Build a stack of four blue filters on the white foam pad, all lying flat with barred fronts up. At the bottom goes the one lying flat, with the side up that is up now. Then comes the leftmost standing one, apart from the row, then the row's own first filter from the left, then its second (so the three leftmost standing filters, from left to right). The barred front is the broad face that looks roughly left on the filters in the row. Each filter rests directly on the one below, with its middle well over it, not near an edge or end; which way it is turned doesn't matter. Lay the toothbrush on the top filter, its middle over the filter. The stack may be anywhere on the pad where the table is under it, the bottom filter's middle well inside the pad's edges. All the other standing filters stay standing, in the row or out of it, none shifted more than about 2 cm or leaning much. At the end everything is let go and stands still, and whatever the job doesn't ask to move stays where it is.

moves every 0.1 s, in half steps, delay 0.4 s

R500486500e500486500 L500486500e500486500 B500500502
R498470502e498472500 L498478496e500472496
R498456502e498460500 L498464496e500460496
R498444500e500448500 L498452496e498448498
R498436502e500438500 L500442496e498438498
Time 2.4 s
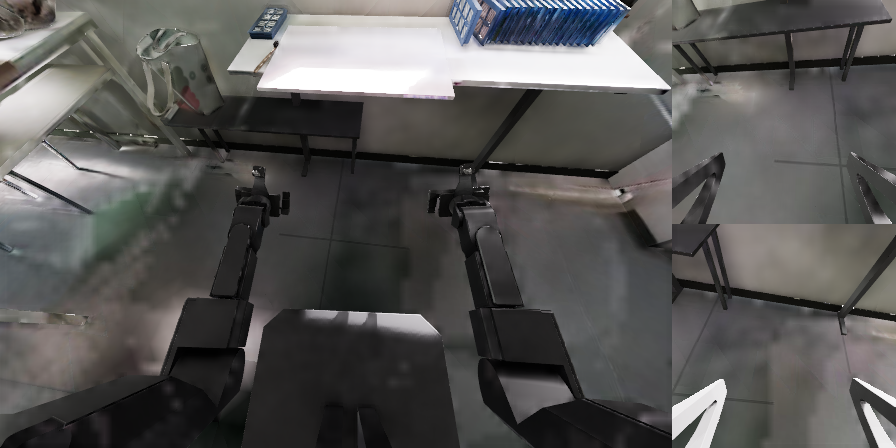C562 R581632344514555583599484494099e580608227 L444635350496555583599515495099e432608233

R498430502e498432500 L498434498e500430498
R498424502e498424500 L500424500e500424498
R498414502e498416500 L500422500e502416498
R498410504e498408500 L500420500e502408498
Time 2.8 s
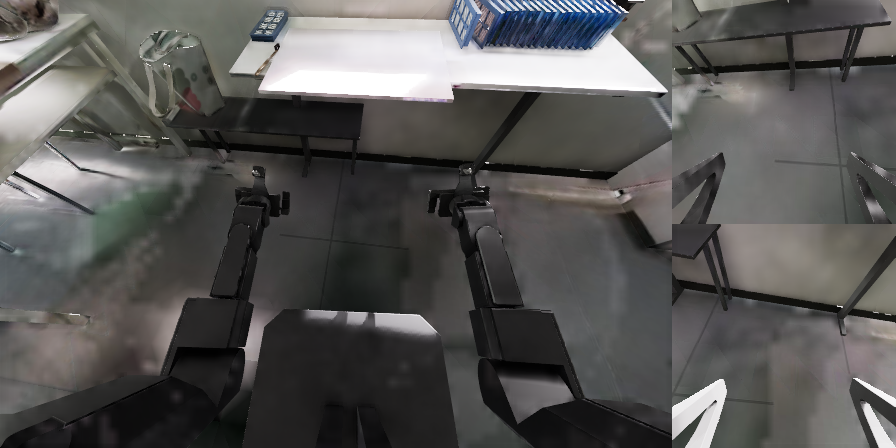C562 R582630344513555583599484495099e583606227 L445633348495556583599515496099e435606231

R500410504e498400500 L498420500e502400498
R500412504e494394498 L496420500e502392498
R498410504e492386498 L494420500e502384496
R498410504e490380498 L494420500e504378496
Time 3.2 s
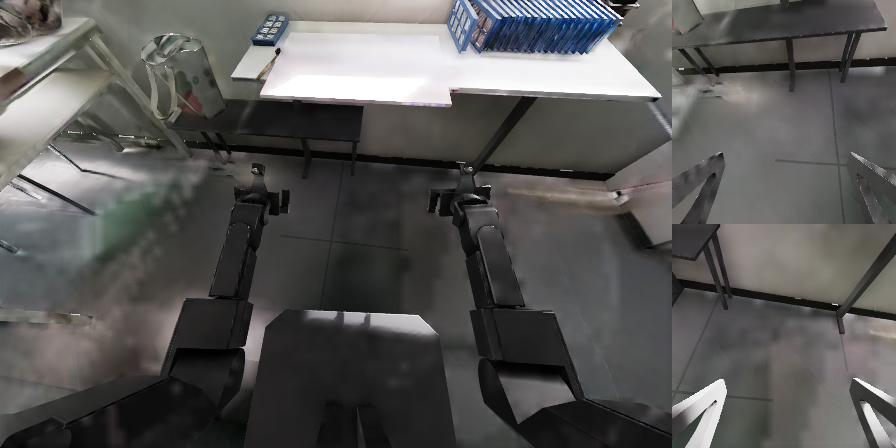C562 R580627350514556582599484494099e581604233 L444629355496556582599514496099e432605238

R498408506e488372499 L496420500e508370496
R498420506e484378499 L494432500e510376496
R498434508e482386497 L494446502e512384495
R498432506e480378497 L494442500e512376495
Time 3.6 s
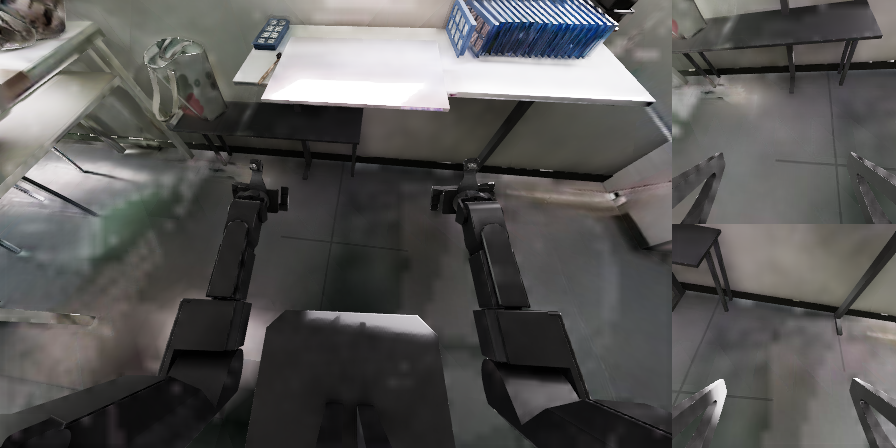C561 R581624346513557581599484495099e584605230 L445627350495557582599514496099e433606235

R498438504e480384497 L494448498e512382496
R498430506e480376497 L494442500e512374496
R498436506e480382497 L494448500e512380496
R498428506e480374497 L494440500e512372496
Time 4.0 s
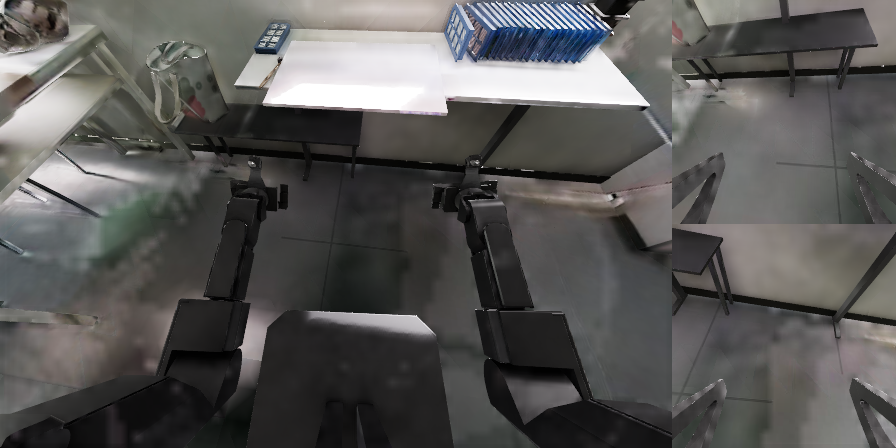C562 R579624346513556582599484495099e583606230 L444626351495556583599514496099e431607235

R498434506e480380497 L494446500e512378496
R498440506e480386497 L494450502e512384496
R498432506e480378497 L494444500e512376496
R498440504e480384497 L494450498e512382496
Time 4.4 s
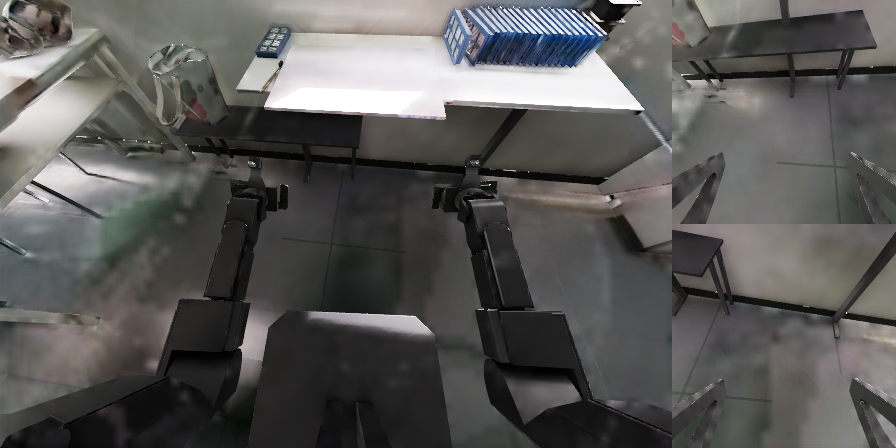C562 R580624345513556582599484495099e584606228 L445626349495556583599514496099e432607233

R498430506e480376497 L494440500e512374496
R498438504e480382497 L494448500e512380496
R498428506e480374497 L494440500e512372496
R498434506e480380497 L494446500e512378496
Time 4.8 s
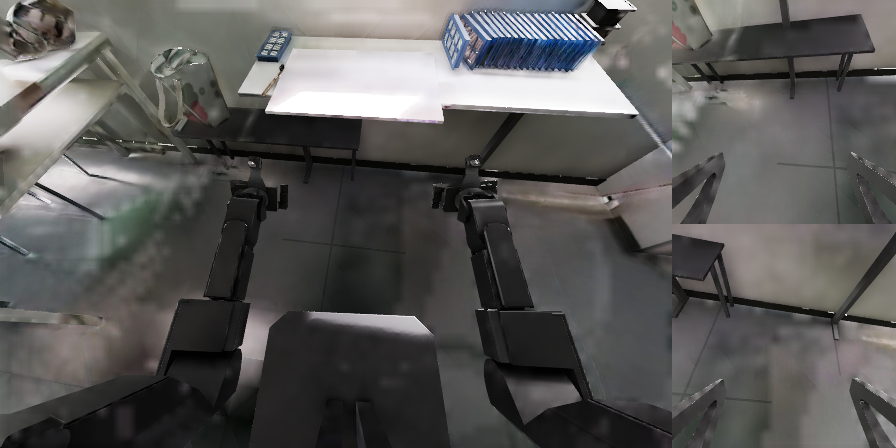C562 R578626348514556582599484494099e580608232 L442628353496556583599514495099e428609238

R498440506e480386497 L494450500e514384495
R498432506e480378497 L494444500e514376495
R500440504e480384497 L494450500e514382495
R498432506e480376497 L494442500e514374495
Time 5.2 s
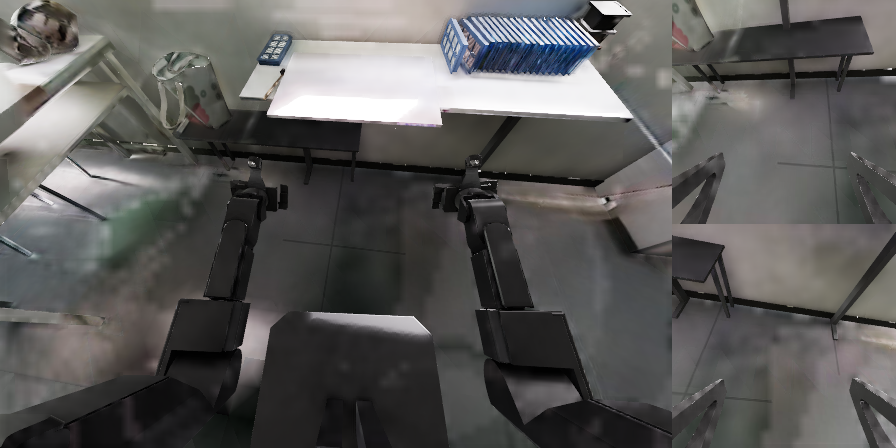C562 R581624346514556581599484494099e583606229 L445626351496556583599514495099e431607236

R498438504e480382497 L494446500e514380495
R498430506e480374497 L494440500e514372495
R498436504e480380497 L494446500e514378495
R498440506e480386497 L494450500e514384495
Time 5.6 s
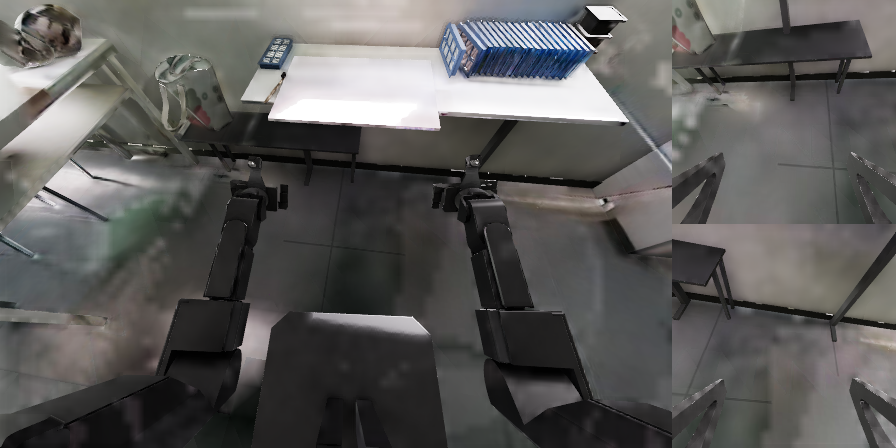C562 R579624346514556582599484494099e582606230 L443626351496556583599514496099e430607235

R498432506e480378497 L494444500e514376495
R500440504e480384497 L494450500e514382495
R498432504e480376497 L494442500e514374495
R498438504e480382497 L494446500e514380495
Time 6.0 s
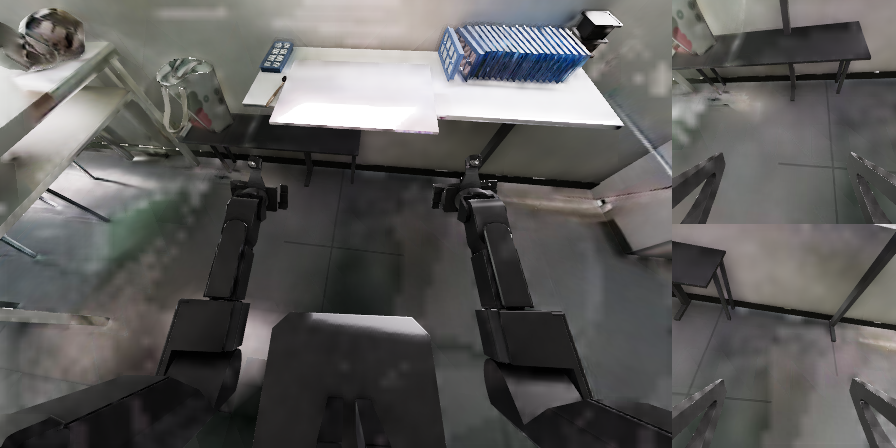C562 R580624345514556582599484494099e583606229 L444626349496556583599514496099e431607234

R498428506e480374497 L494440500e514372495
R498436504e480380497 L494446500e514378495
R498440506e480386497 L494450502e514384495
R498434506e480378497 L494444500e514376495
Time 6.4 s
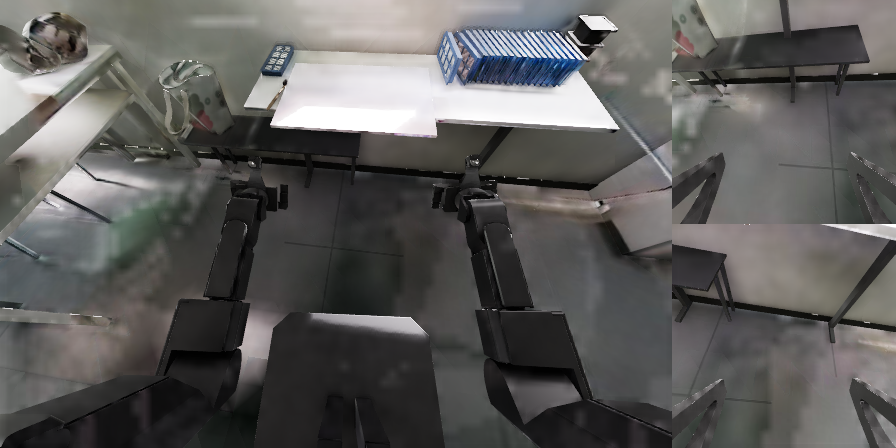C562 R583620342514556582599484493099e584602225 L447622348497556583599514495099e432603232

R500440504e480384497 L494450498e514382495
R498432504e480376497 L494442500e514374495
R500438504e480382497 L494448500e514380495
R498430506e480374497 L494440500e514372495
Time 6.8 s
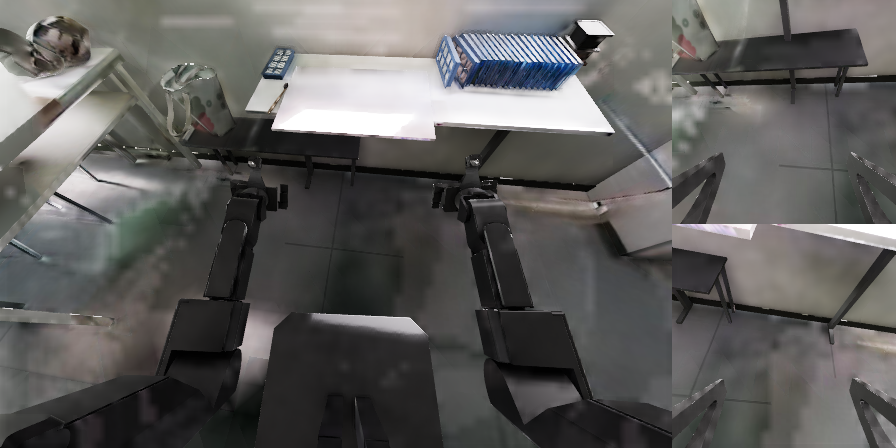C561 R581624346514556582599484494099e583606230 L445626351496556583599514495099e431607236

R500436504e480380497 L494446500e514378495
R498440506e480386497 L494450500e514384495
R498434504e480378497 L494444500e514376495
R500440504e480384497 L494450500e514382495
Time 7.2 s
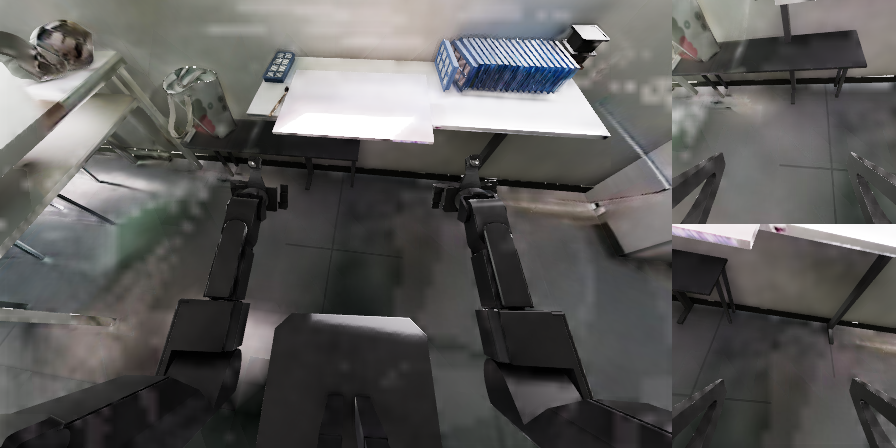C562 R581624344514556582599484494099e583606228 L445626349496556583599514495099e431607234

R498432504e480376497 L494442500e514374495
R498438504e480382497 L494448500e514380495
R498430506e480374497 L494440500e514372495
R498436504e480380497 L494446500e514378495
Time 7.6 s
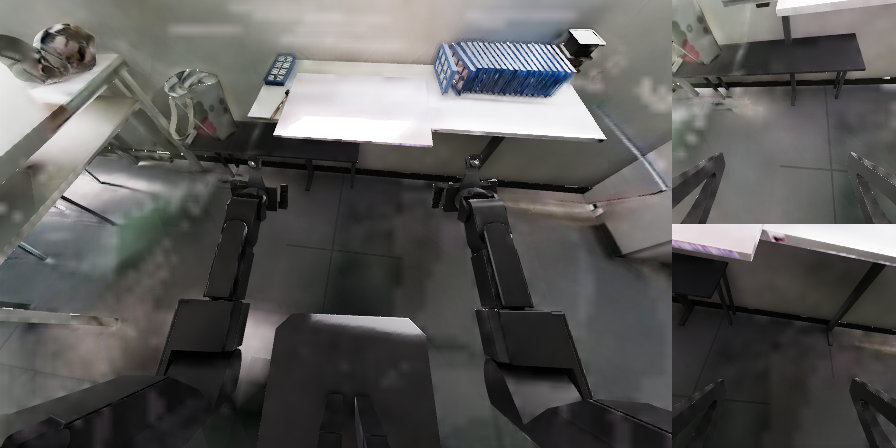C562 R578624347514556582599484494099e581606231 L443626353496556583599514495099e429607237

R498440506e480386497 L494450500e514384495
R498434504e480378497 L494444500e514376495
R498440504e480384497 L494450500e514382495
R498432504e480376497 L494442500e514374495
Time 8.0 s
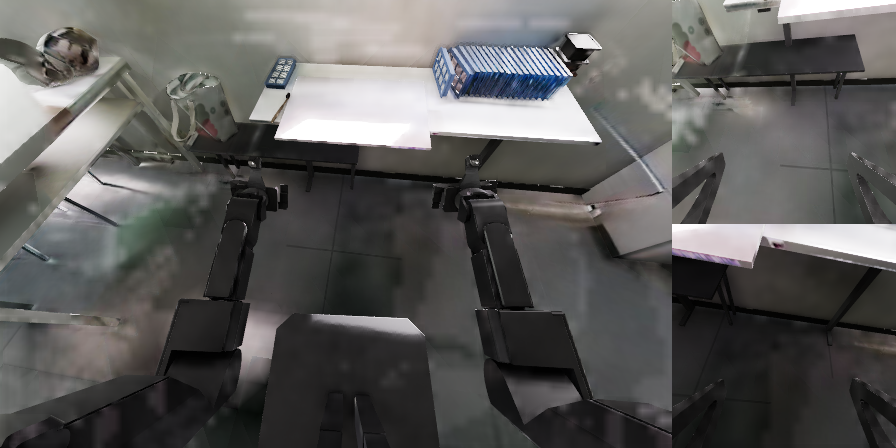C562 R582625345513556582599484495099e585607229 L446627349495556583599514496099e433608234

R498440504e480382497 L494448500e514380495
R498430506e480374497 L494440500e514372495
R498436504e480380497 L494446500e514378495
R498440506e480386497 L494452500e514384495
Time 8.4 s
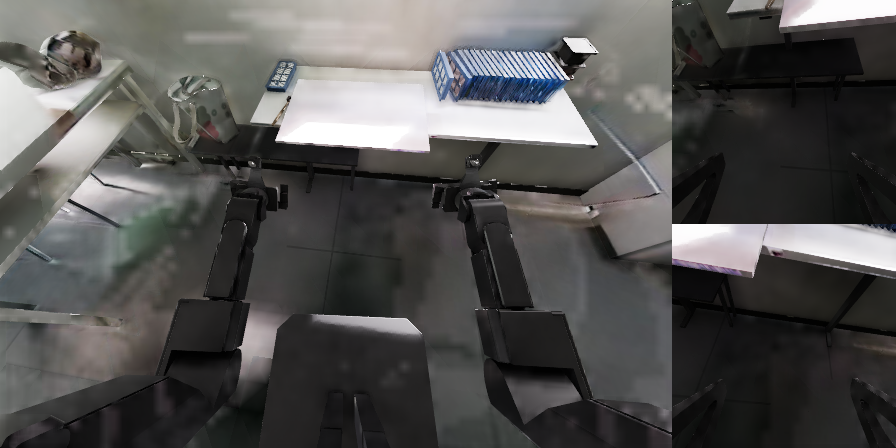C562 R581624345514556582599484494099e584606229 L445626350496556583599514496099e432608234

R498434506e480378497 L494444500e514376495
R500440504e480384497 L492450498e514382495
R498432504e480376497 L494442500e514374495
R498438504e480382497 L492448500e514380495
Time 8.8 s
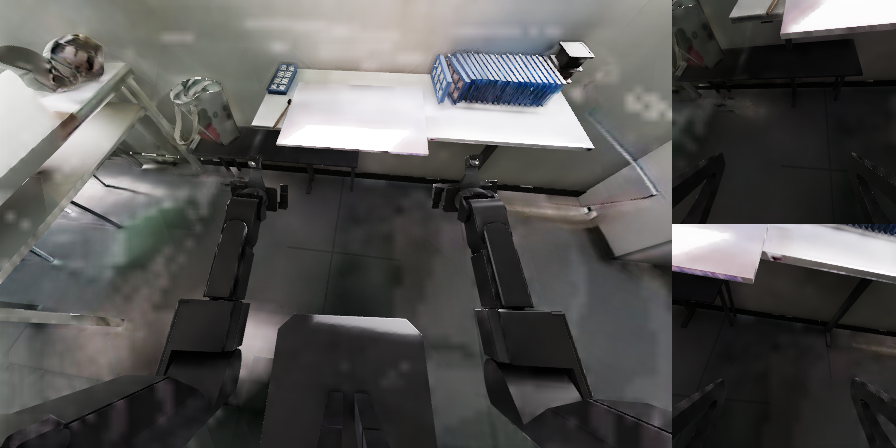C562 R580624343514556582599484494099e583607227 L445627348496556583599514496099e431608232

R498430506e480374497 L494440500e514372495
R498436504e480380497 L492446500e514378495
R498442506e480386497 L494450502e514384495
R498434504e480378497 L494444500e514376495
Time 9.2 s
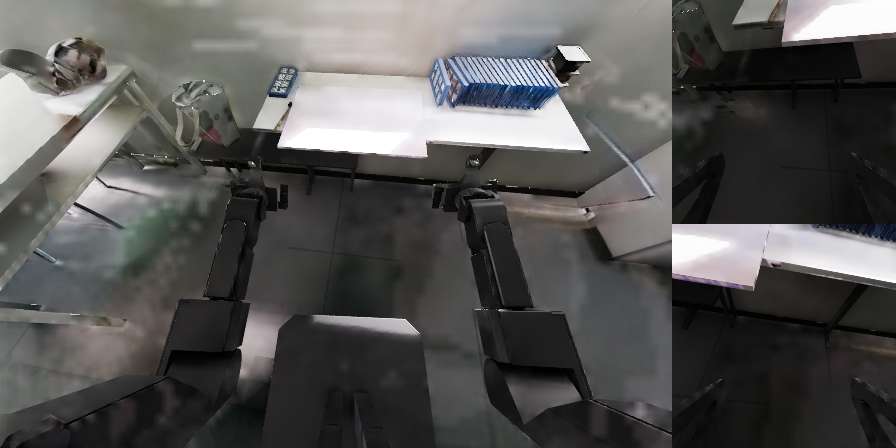C562 R581624345514556582599484494099e583606229 L445626350496556583599514495099e431607235

R500440504e480384497 L494450498e514382495
R498432504e480376497 L494442500e514374495
R500438504e480382497 L494448500e514380495
R498430506e480374497 L494440500e514372495
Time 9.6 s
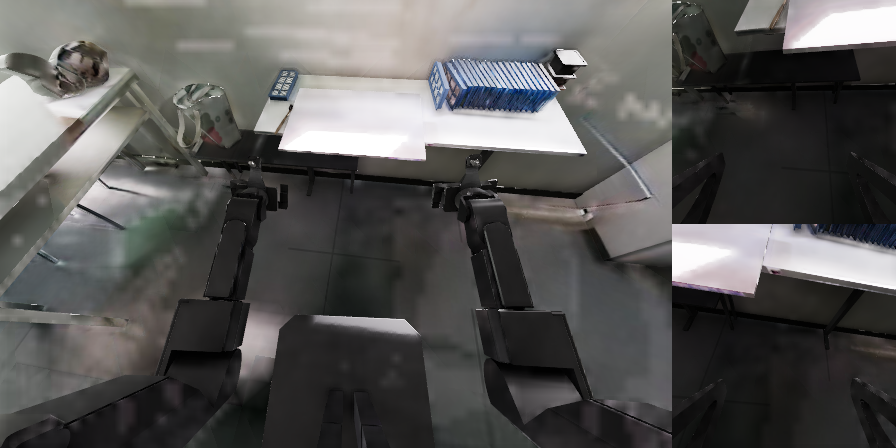C562 R584623345513556582599484495099e587605229 L448625349495556583599514496099e435606234

R498436504e480380497 L494446500e514378495
R498440506e480386497 L494452500e514384495
R498434504e480378497 L494444500e514376495
R500440504e480384497 L492450498e514382495
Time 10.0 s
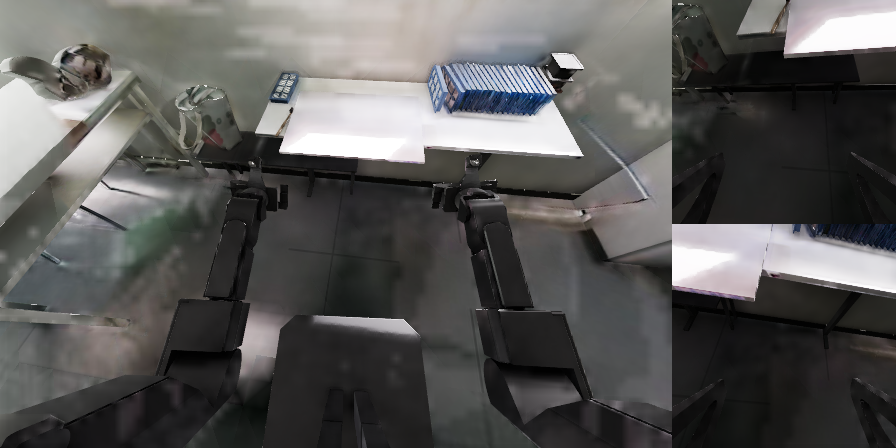C562 R580624346514556582599484494099e582606229 L444626351496556583599514495099e430607235

R498432504e480376497 L494442500e514374495
R500438504e480382497 L494448500e514380495
R498438506e480384497 L494450500e514382495
R500446504e480390497 L494456500e514386495
